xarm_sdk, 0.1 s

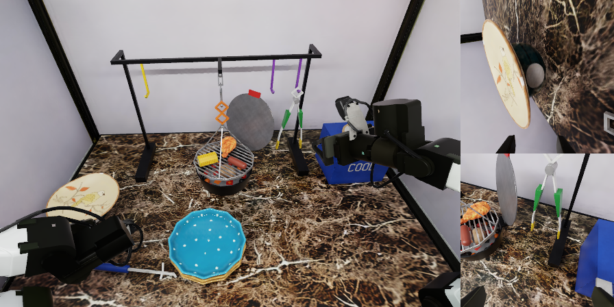R 342 -246 253, 82 33 -46, 37 -93 0, 92. L 189 364 109, 72 40 -56, -55 -17 -82, 36. Camera -173 13 659, 76 -1 -65, -2 -100 -2
right.set_servo_cartesian([342.1, -246.3, 253.3, -179.5, -62.7, 21.5])
right.set_gripper_position(850)
left.set_servo_cartesian([189.1, 364.2, 108.8, -124.5, 5.5, -65.0])
left.set_gripper_position(329)

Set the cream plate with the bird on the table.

right.set_servo_cartesian([342.2, -246.3, 253.5, -179.5, -62.8, 21.5])
left.set_servo_cartesian([211.0, 367.8, 105.4, -117.7, -0.8, -64.1])
left.set_gripper_position(315)
